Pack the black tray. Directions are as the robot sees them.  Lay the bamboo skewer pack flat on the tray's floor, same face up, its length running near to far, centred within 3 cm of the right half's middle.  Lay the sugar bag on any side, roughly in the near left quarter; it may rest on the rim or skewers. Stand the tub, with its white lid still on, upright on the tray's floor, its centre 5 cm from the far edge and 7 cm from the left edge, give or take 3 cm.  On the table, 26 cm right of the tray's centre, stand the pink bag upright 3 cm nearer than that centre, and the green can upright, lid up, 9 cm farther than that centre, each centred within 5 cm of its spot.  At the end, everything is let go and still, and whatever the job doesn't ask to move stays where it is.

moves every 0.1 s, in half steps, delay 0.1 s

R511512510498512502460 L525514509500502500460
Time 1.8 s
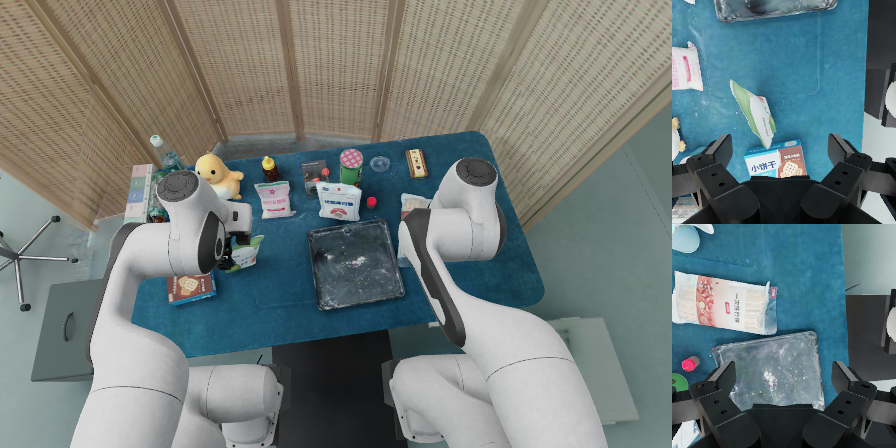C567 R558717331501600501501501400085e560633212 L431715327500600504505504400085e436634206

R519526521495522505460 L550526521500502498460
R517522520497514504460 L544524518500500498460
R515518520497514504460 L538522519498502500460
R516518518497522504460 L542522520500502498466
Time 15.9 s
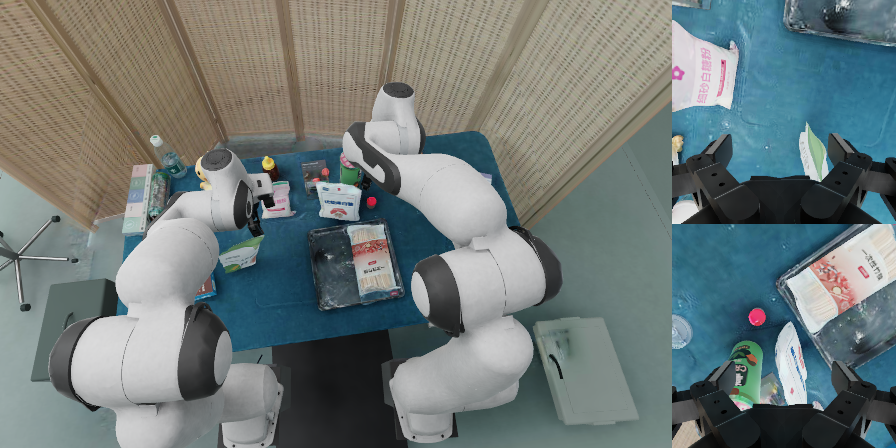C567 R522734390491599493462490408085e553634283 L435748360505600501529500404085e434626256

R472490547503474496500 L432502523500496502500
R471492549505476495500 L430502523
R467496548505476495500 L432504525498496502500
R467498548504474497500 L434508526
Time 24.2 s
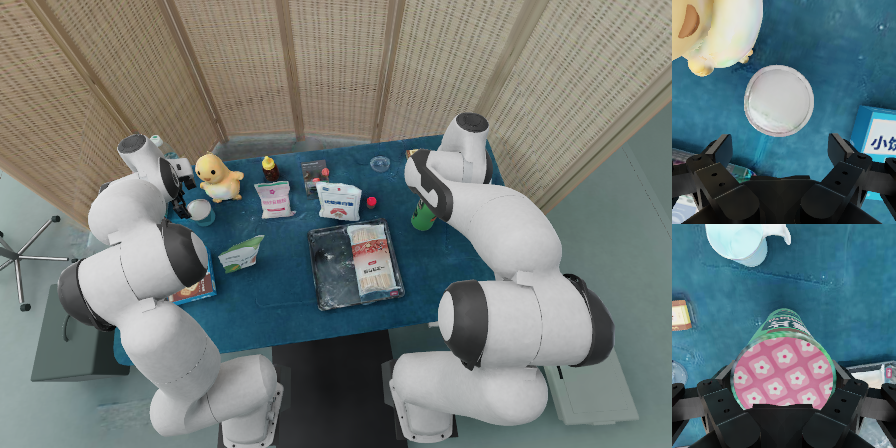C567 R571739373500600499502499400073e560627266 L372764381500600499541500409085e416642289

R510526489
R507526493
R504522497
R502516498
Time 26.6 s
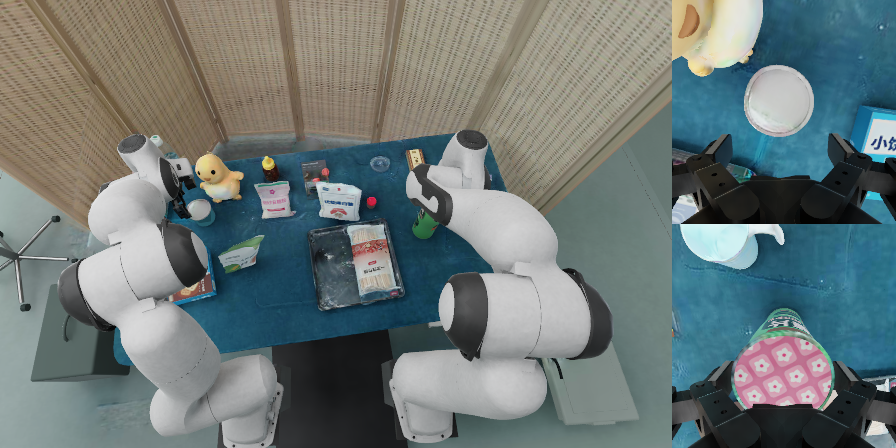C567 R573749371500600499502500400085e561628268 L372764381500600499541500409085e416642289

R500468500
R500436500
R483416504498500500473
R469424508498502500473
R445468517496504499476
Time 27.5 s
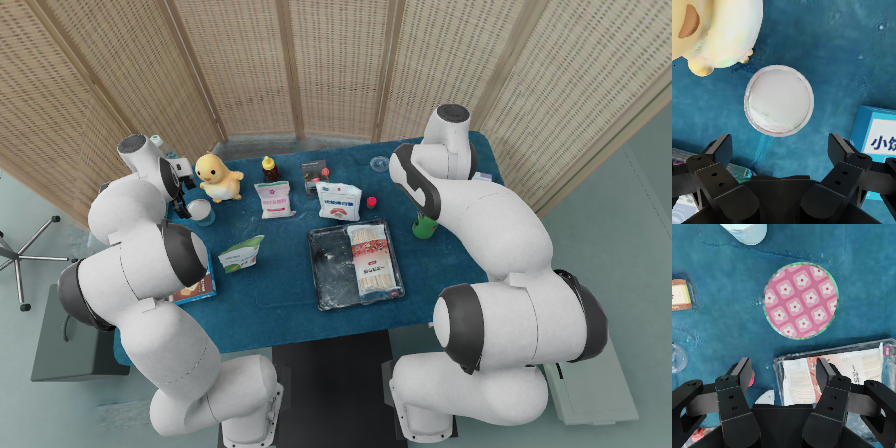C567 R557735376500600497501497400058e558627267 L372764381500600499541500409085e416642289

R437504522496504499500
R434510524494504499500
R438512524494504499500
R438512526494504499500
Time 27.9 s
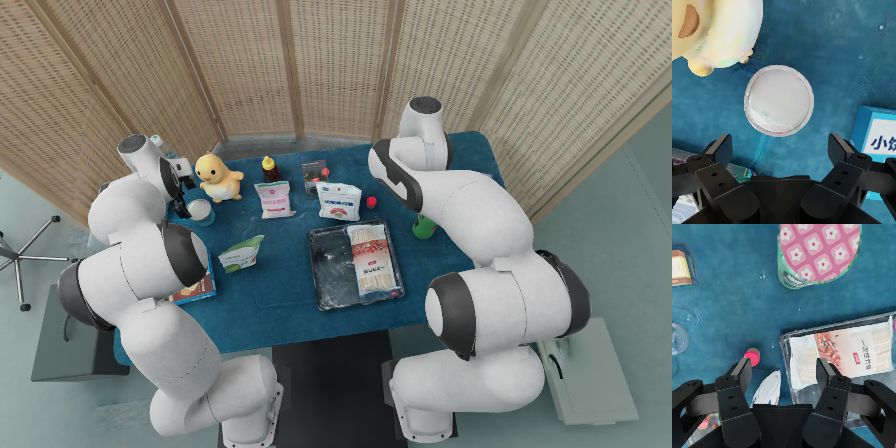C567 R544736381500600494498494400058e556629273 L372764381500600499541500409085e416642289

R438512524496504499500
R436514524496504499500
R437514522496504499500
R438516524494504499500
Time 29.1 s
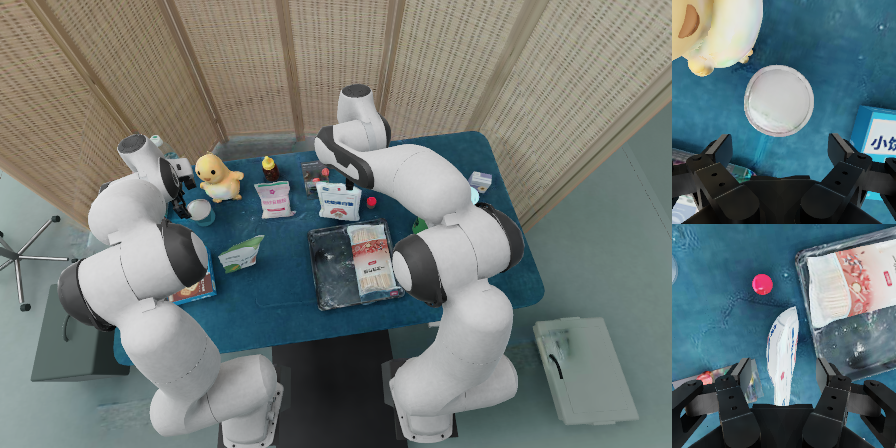C567 R507746394499599486492486401058e547643296 L372764381500600499541500409085e416642289

R483502506
R479504509498502500500
R483504506
R489502507
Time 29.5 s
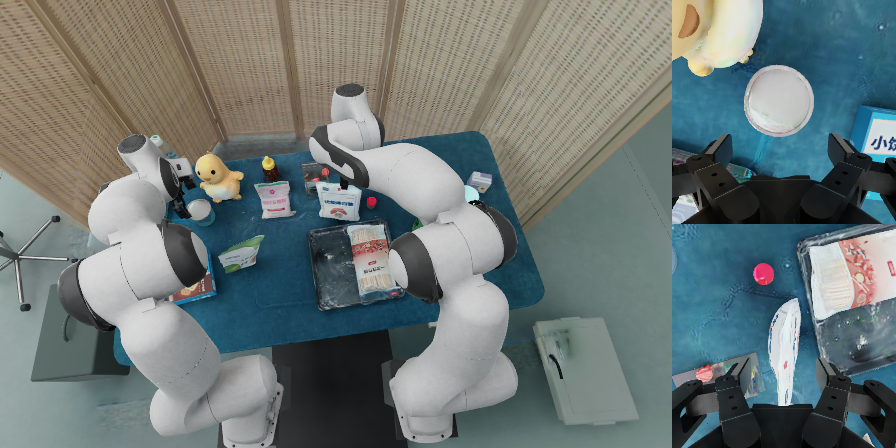C567 R504747395498599486491485401058e546644298 L372764381500600499541500409085e416642289

R487502504
R483502504
R485502504498502500500
R492500503
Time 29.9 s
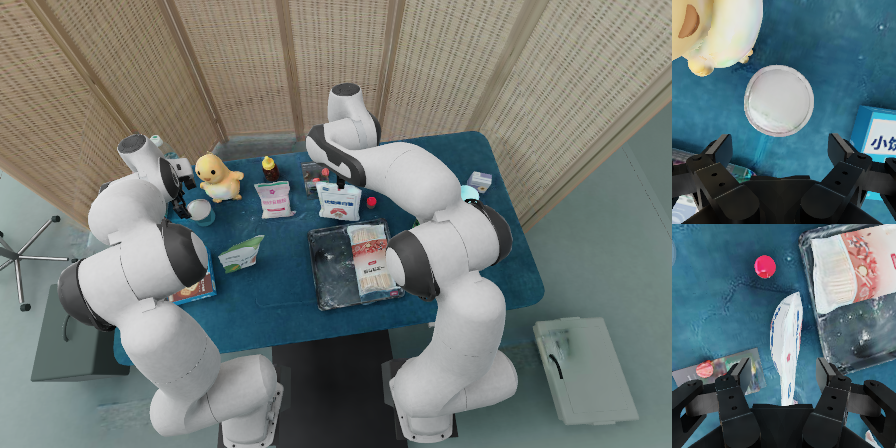C567 R501748396498599485491485402058e545646300 L372764381500600499541500409085e416642289

hold
hold
hold
hold
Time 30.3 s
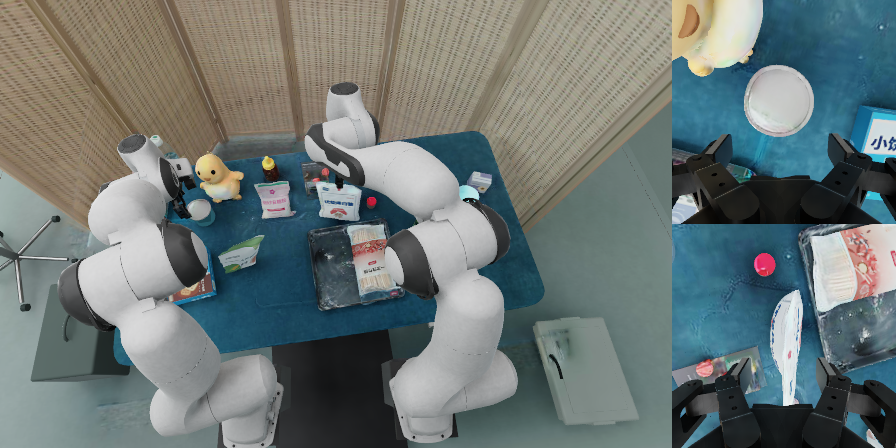C567 R500748396498599485490485402058e545646300 L372764381500600499541500409085e416642289

hold
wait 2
R503524496
R503550492
R501562490
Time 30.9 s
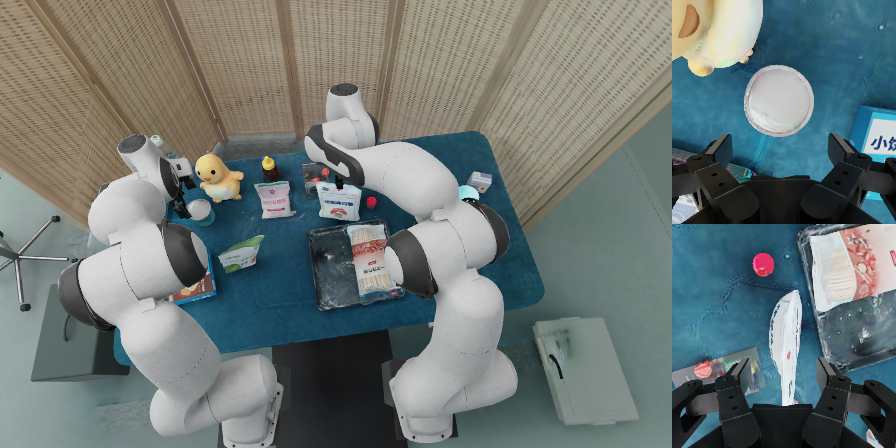C567 R500750396498599484490484402058e544647301 L372764381500600499541500409085e416642289

R499550492
R501520496
R502516498
R502522498
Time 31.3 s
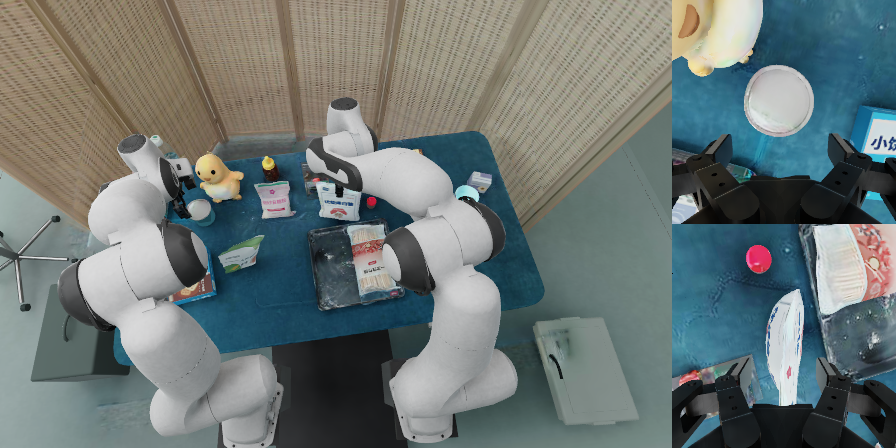C567 R500759394498599484490484402058e544649302 L372764381500600499541500409085e416642289

R501526496
R500520498
R500510498
R502512498
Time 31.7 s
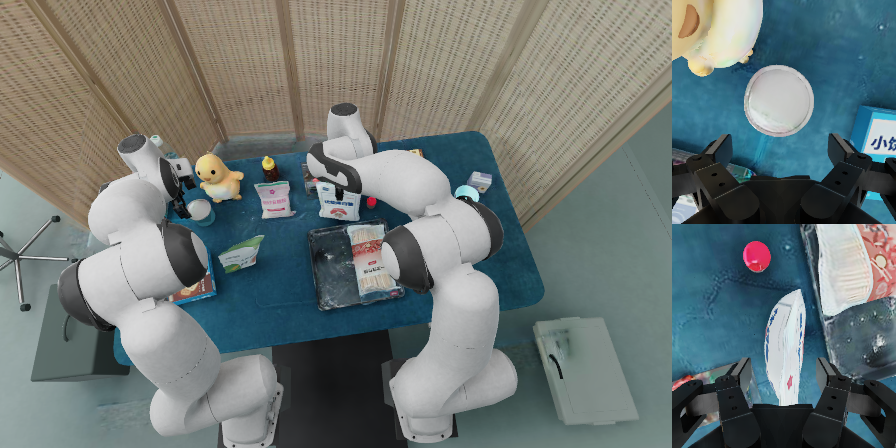C567 R500763393498599484490484402058e544650303 L372764381500600499541500409085e416642289

R500516498
R500518498
R500510500
R502504500500500498460
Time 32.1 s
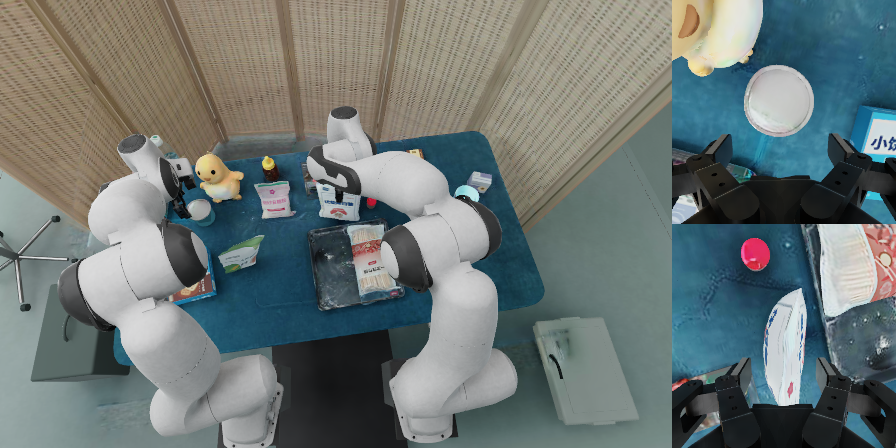C567 R500766393498599484490484402058e543650304 L372764381500600499541500409085e416642289

R502500500500500498460
R502500500500500498460
R502500500500500500460
R502500500500500500464
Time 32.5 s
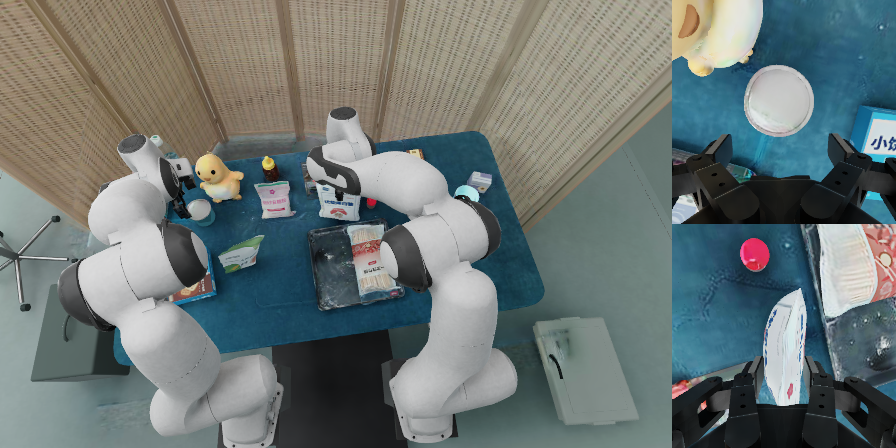C567 R500766393498599484490484402032e543650304 L372764381500600499541500409085e416642289

R502500500500500500473
R500500500500498500477
R500500500500498500477
R500500500500500500477
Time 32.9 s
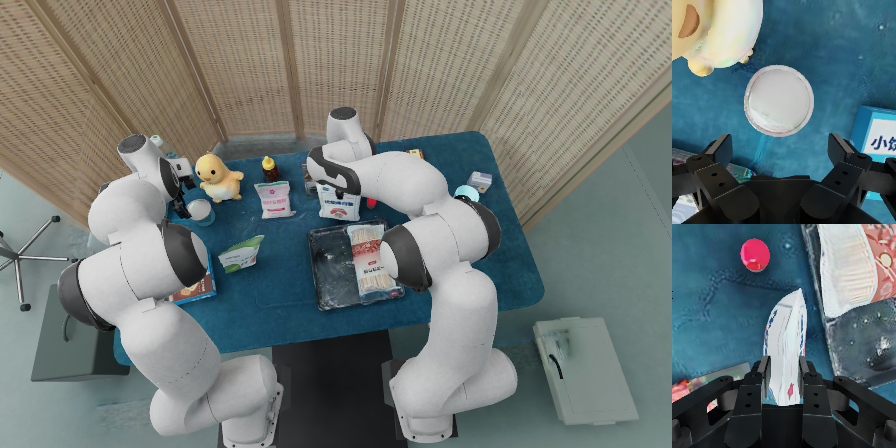C567 R500766393498599484490484402023e543650304 L372764381500600499541500409085e416642289

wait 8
R500468500
R500438498
R503424480496506503490
R503438462491514507490
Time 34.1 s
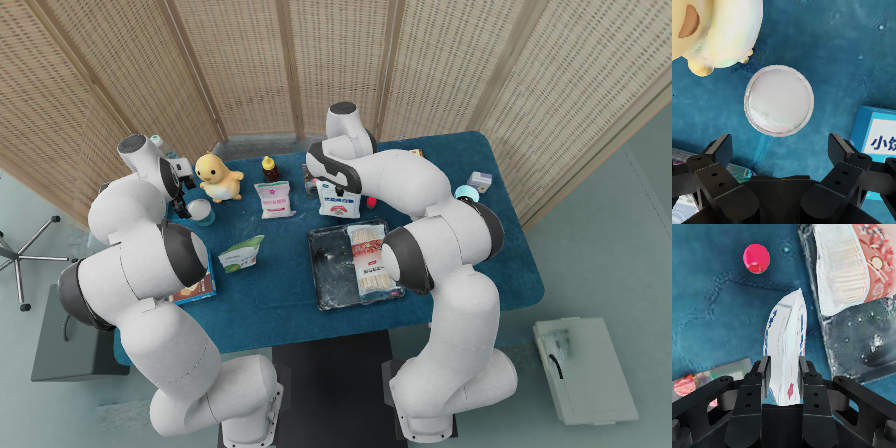C567 R500759393498599484489484402023e544648302 L372764381500600499541500409085e416642289

R505478446486522512490
R506498442486528516490
R504502436483532518490
R505500434483532518490
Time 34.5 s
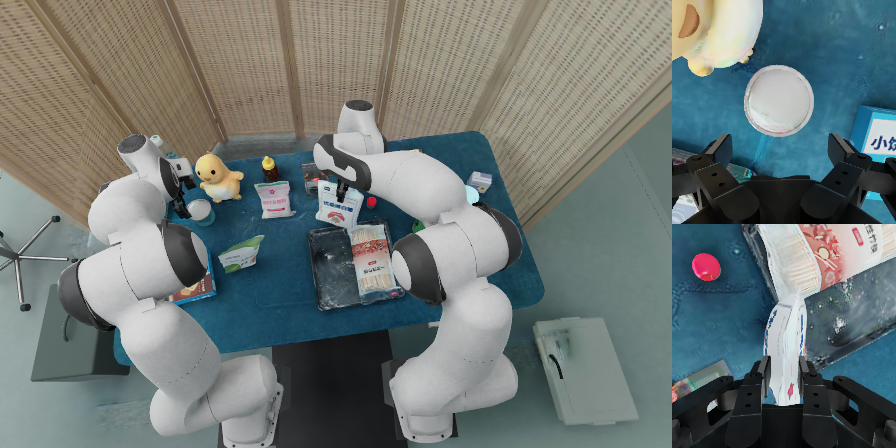C567 R501754382486596475474472408023e548642296 L372764381500600499541500409085e416642289

R503502432483530518490
R503504432486530516490
R505504434486530516490
R503500434483530518490
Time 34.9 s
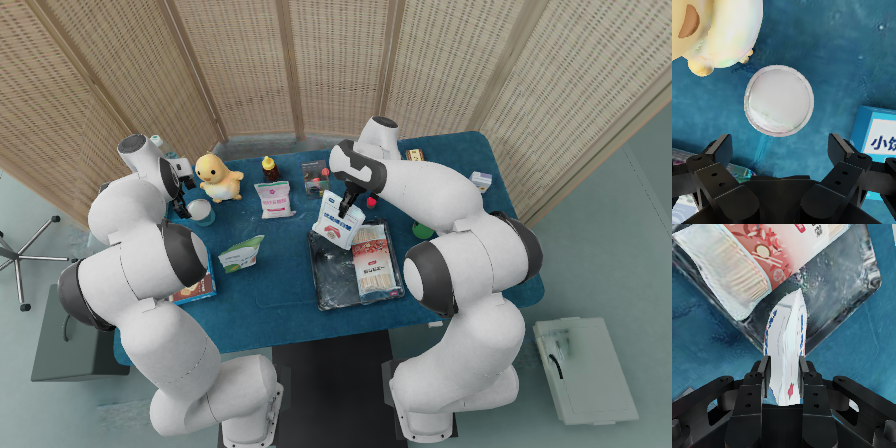C567 R502756368468589468458457420023e551638290 L372764381500600499541500409085e416642289

R503500434483532518490
R505502434483532518490
R503502434486530516490
R503502436486530516490
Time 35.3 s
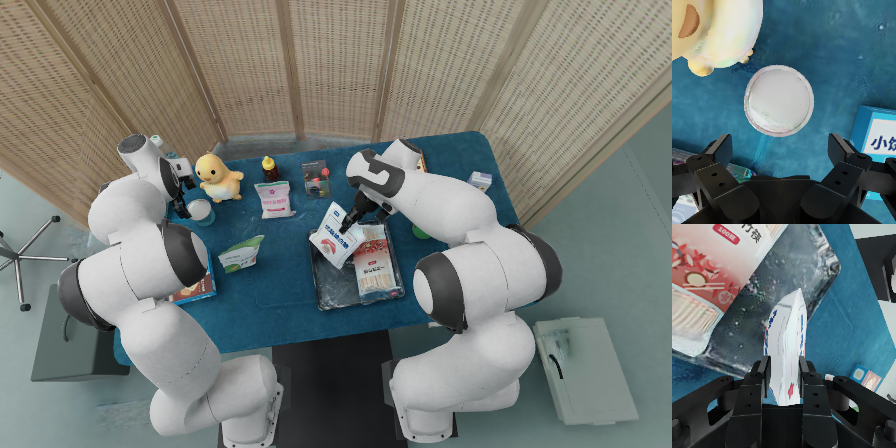C567 R503757355450580467448441439023e554633283 L372764381500600499541500409085e416642289

R503502436486532516490
R505504434485532518490
R505504434485530518490
R504502436483530518490
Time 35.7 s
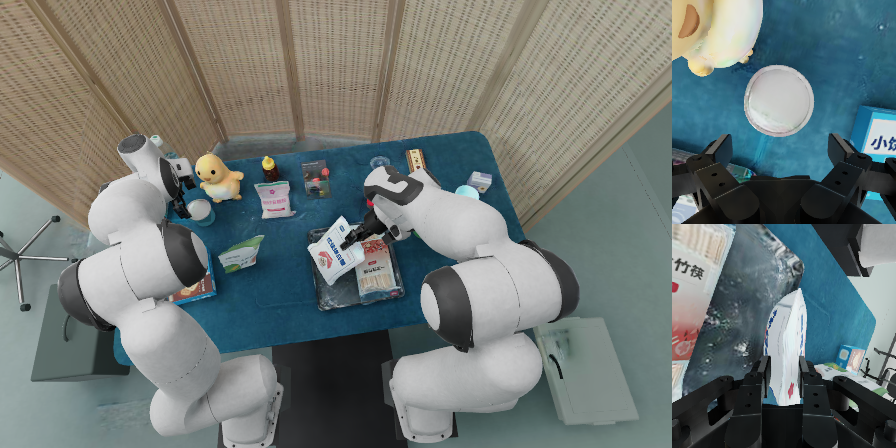C567 R504759341434569471443428459023e556630276 L372764381500600499541500409085e416642289

R504500438483530518490
R504502438485532518490
R503508446486530516490
R502514456486528514490
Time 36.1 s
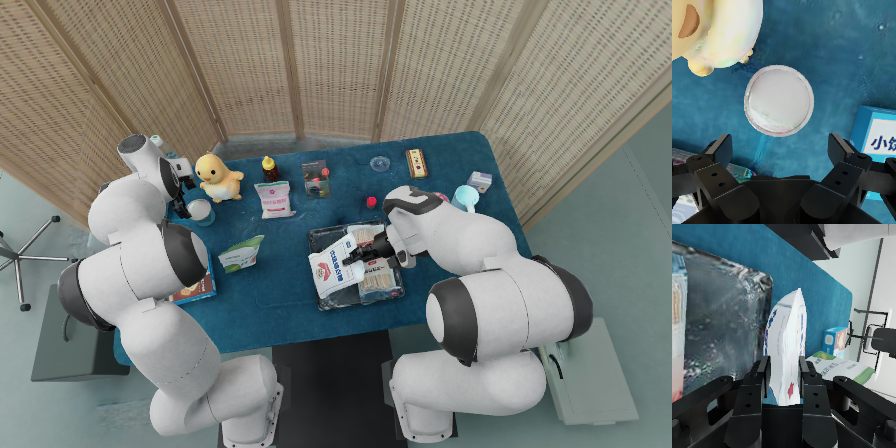C567 R505760328420557480446418482023e557629271 L372764381500600499541500409085e416642289

R501522474493516509490
R500530482499506504490
R499538492
R498540498
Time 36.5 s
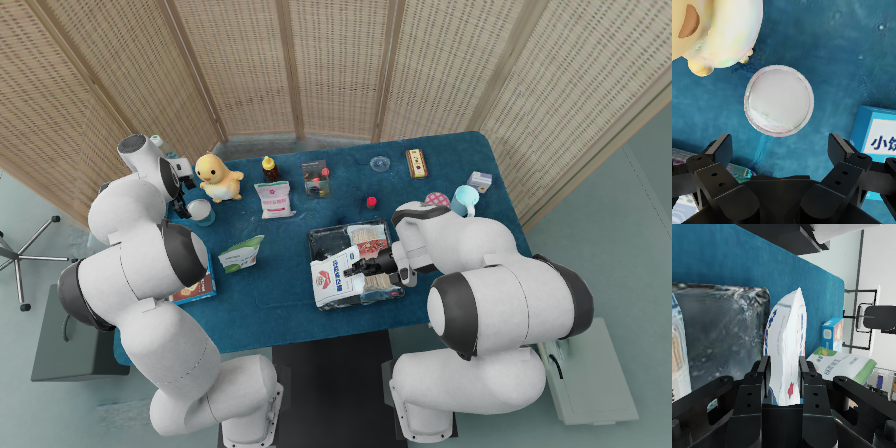C567 R506766322416552485449415492023e557629273 L372764381500600499541500409085e416642289

R498538502
R497534504
R498516502502500502517
R498502502500500502517
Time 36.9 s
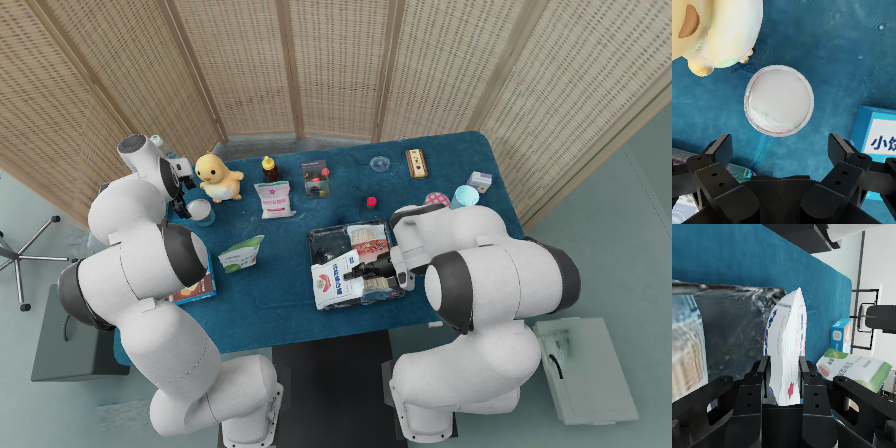C567 R506774322416552485449414492023e558633281 L372764381500600499541500409085e416642289

R500494502500500500517
R500496500500500500510
hold
hold
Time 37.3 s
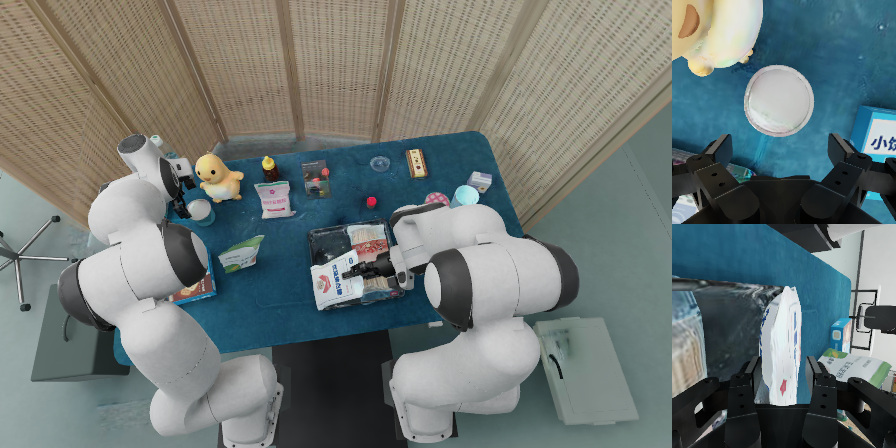C567 R505774322416551485449414491040e558633282 L372764381500600499541500409085e416642289

hold
hold
hold
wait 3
R520508505
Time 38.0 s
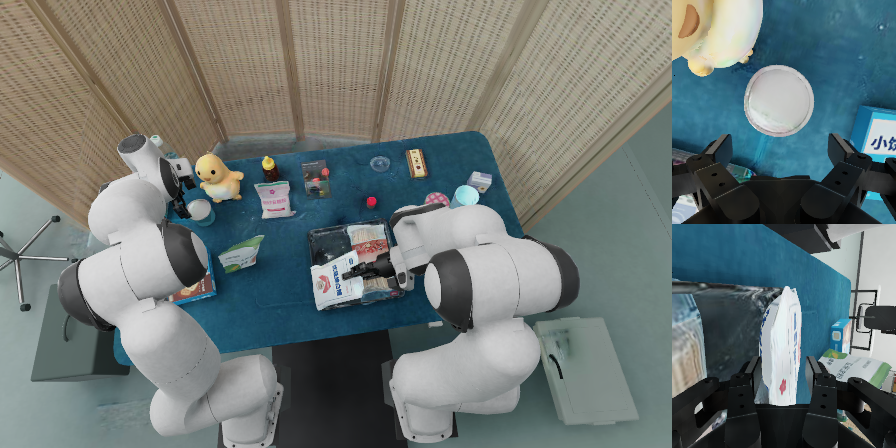C567 R505774322416551485449414491040e558633282 L372764381500600499541500409085e416642289

R537516507
R549518511
R543512510
R526506505
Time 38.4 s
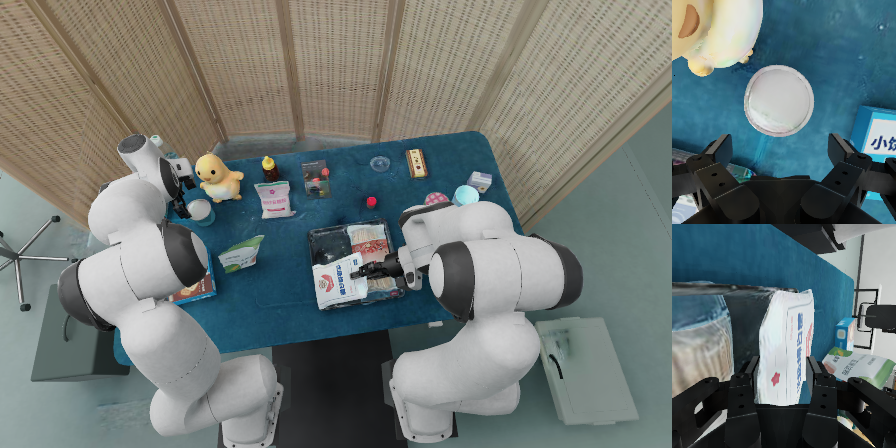C567 R513776323415551485449414492040e561634285 L372764381500600499541500409085e416642289

R522502505
R522502505
R525502507
R522502505
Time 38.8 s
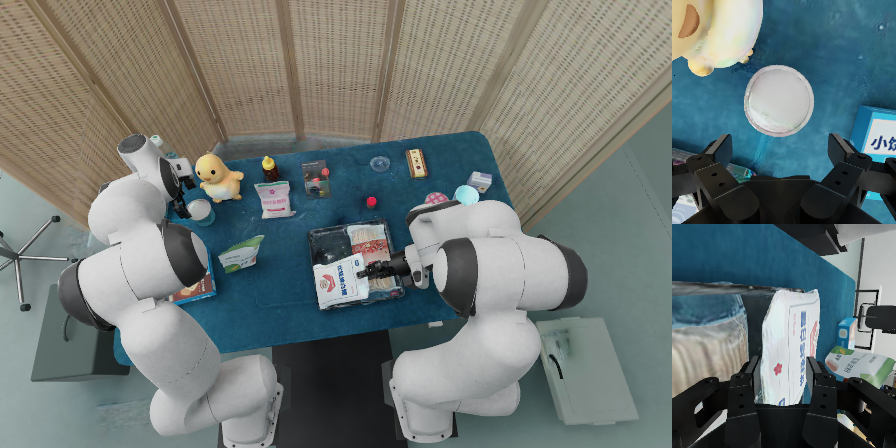C567 R518776324416552485449414491040e563635285 L372764381500600499541500409085e416642289

R512504502
R510504503
R514502504
R518502504
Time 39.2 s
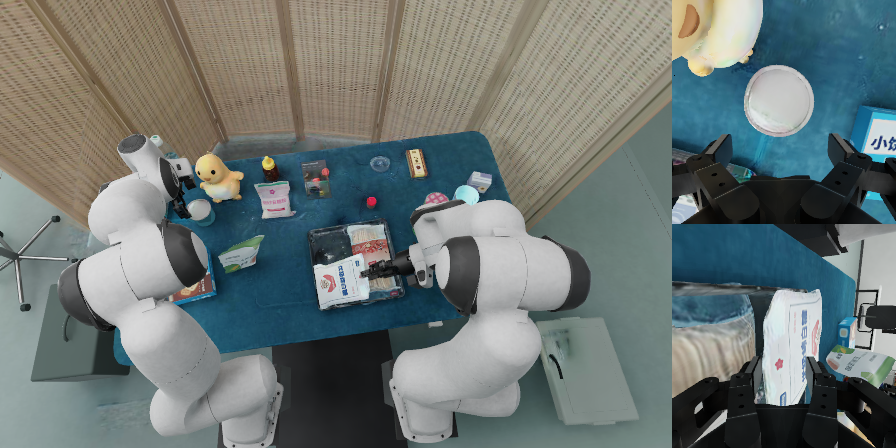C567 R520776324416552485449414491040e564635285 L372764381500600499541500409085e416642289

R518502504
R510504503
R502504502
R500504500
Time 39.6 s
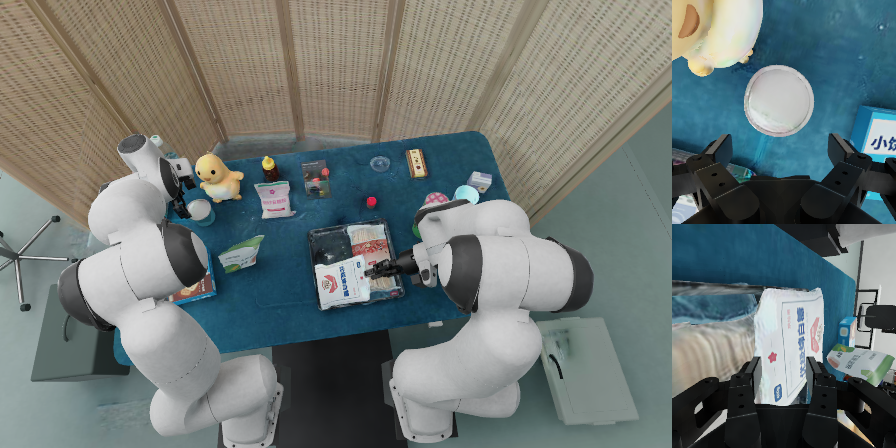C567 R523776325415551485449414491040e564635285 L372764381500600499541500409085e416642289

R500504502
R502504502
R502504502
R502504500
R500504500
R500504500
R500504500
R502504500
R502504500
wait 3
R504470503506490497500
R503434504515480494500
R485414522519474492510
R466426532519470490510
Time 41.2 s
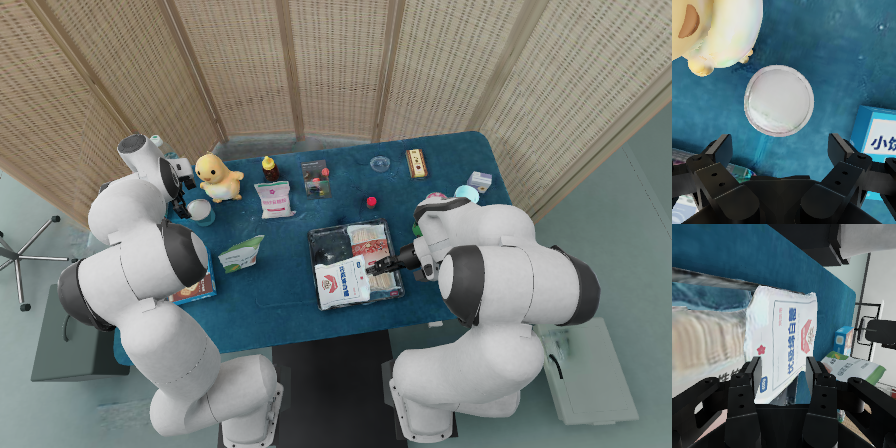C567 R523768327418555481449417480042e563632279 L372764381500600499541500409085e416642289

R450464540515472492507
R451482548513480494500
R455490547511482495500
R453488546511480495500
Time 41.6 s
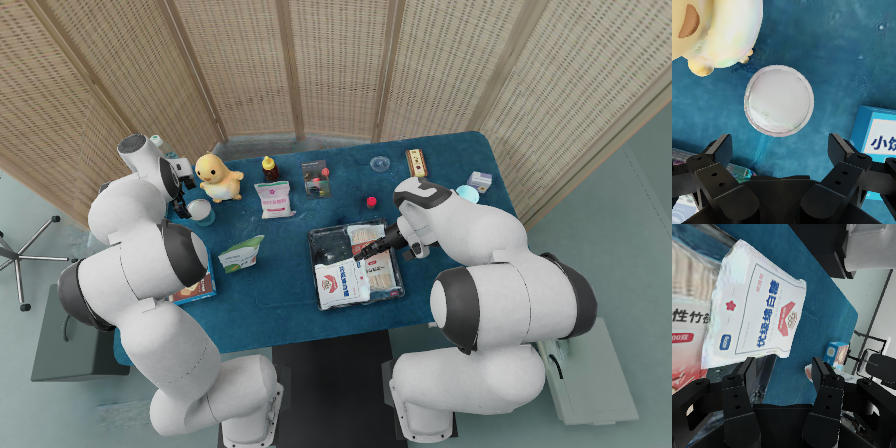C567 R514759335426562474450423460050e558629274 L372764381500600499541500409085e416642289

R451484550513480494500
R451484548513482494500
R452486544513482494500
R451488548513482496500
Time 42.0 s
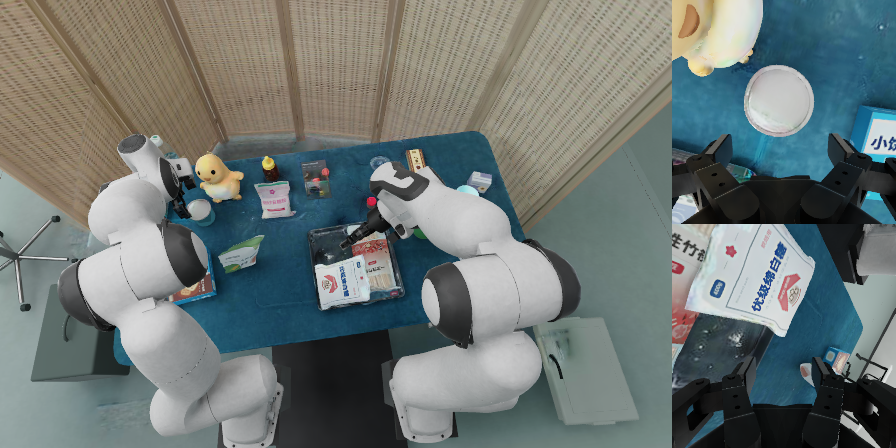C567 R503756345433567469454430445050e556631278 L372764381500600499541500409085e416642289

R451488548513482494500
R451486548511480493500
R451484548511480493500
R451484550513480496500
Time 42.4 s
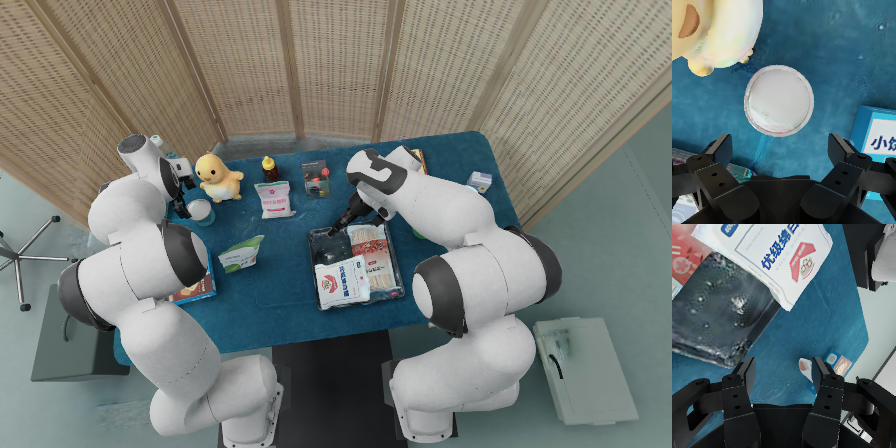C567 R493753355440573467461438433050e553634283 L372764381500600499541500409085e416642289

R453486548513482496500
R451486546513482494500
R451486548513480494500
R449486548511480493500
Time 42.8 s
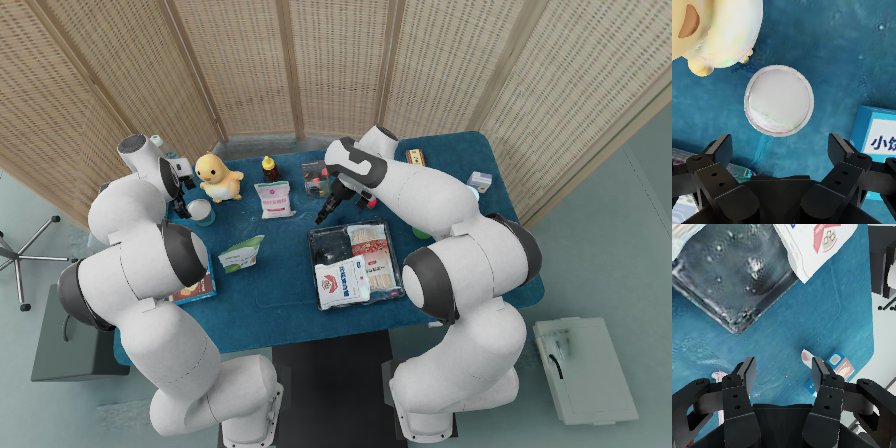C567 R483750365448579467469446421050e549638289 L372764381500600499541500409085e416642289

R451486548511482495500
R451486550513482496500
R449490548513480494500
R449494548511480493500
